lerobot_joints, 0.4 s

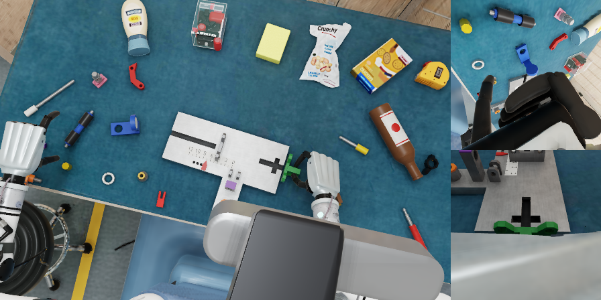R joints 24 -101 23 -93 -48 56 -31, 389 -144 31, 7 76 -64, 100 -10 -1, 13, tips -30 86 132, -34 114 131, -30 80 72, -46 83 67, -64 89 60. L joints -5 -69 -3 -88 84 86 9, 330 433 170, 45 -46 -77, 88 6 47, 96, tips 35 45 139, 37 158 134, 32 81 71, 49 85 65, 65 90 57. Camera 194 1 1125, 19 4 -98, 20 -98 0
{"right_j1.pos": 23.8, "right_j2.pos": -101.3, "right_j3.pos": 22.7, "right_j4.pos": -93.3, "right_j5.pos": -47.8, "right_j6.pos": 55.8, "right_j7.pos": -30.9, "right_grip.pos": 14, "right_thumb_x.pos": -29.6, "right_thumb_y.pos": 86.2, "right_thumb_z.pos": 132.0, "right_index_x.pos": -34.1, "right_index_y.pos": 114.2, "right_index_z.pos": 130.5, "right_middle_x.pos": -29.5, "right_middle_y.pos": 80.0, "right_middle_z.pos": 72.2, "right_ring_x.pos": -46.4, "right_ring_y.pos": 83.4, "right_ring_z.pos": 66.5, "right_little_x.pos": -63.7, "right_little_y.pos": 88.9, "right_little_z.pos": 60.0, "left_j1.pos": -5.4, "left_j2.pos": -68.9, "left_j3.pos": -2.9, "left_j4.pos": -88.4, "left_j5.pos": 84.2, "left_j6.pos": 86.3, "left_j7.pos": 9.5, "left_grip.pos": 100, "left_thumb_x.pos": 35.4, "left_thumb_y.pos": 45.4, "left_thumb_z.pos": 138.6, "left_index_x.pos": 36.8, "left_index_y.pos": 157.7, "left_index_z.pos": 134.4, "left_middle_x.pos": 32.0, "left_middle_y.pos": 80.5, "left_middle_z.pos": 71.3, "left_ring_x.pos": 49.1, "left_ring_y.pos": 85.4, "left_ring_z.pos": 65.2, "left_little_x.pos": 65.4, "left_little_y.pos": 90.0, "left_little_z.pos": 57.3}

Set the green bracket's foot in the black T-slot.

{"right_j1.pos": 24.5, "right_j2.pos": -101.4, "right_j3.pos": 22.8, "right_j4.pos": -93.5, "right_j5.pos": -46.7, "right_j6.pos": 56.0, "right_j7.pos": -32.0, "right_grip.pos": 0, "right_thumb_x.pos": -29.6, "right_thumb_y.pos": 86.1, "right_thumb_z.pos": 132.1, "right_index_x.pos": -34.0, "right_index_y.pos": 114.0, "right_index_z.pos": 130.4, "right_middle_x.pos": -29.5, "right_middle_y.pos": 80.0, "right_middle_z.pos": 72.2, "right_ring_x.pos": -46.4, "right_ring_y.pos": 83.4, "right_ring_z.pos": 66.5, "right_little_x.pos": -63.7, "right_little_y.pos": 88.9, "right_little_z.pos": 60.0, "left_j1.pos": -5.4, "left_j2.pos": -68.9, "left_j3.pos": -2.9, "left_j4.pos": -88.4, "left_j5.pos": 84.2, "left_j6.pos": 86.3, "left_j7.pos": 9.5, "left_grip.pos": 100, "left_thumb_x.pos": 35.4, "left_thumb_y.pos": 45.4, "left_thumb_z.pos": 138.6, "left_index_x.pos": 36.8, "left_index_y.pos": 157.7, "left_index_z.pos": 134.4, "left_middle_x.pos": 32.0, "left_middle_y.pos": 80.5, "left_middle_z.pos": 71.3, "left_ring_x.pos": 49.1, "left_ring_y.pos": 85.4, "left_ring_z.pos": 65.2, "left_little_x.pos": 65.4, "left_little_y.pos": 90.0, "left_little_z.pos": 57.3}
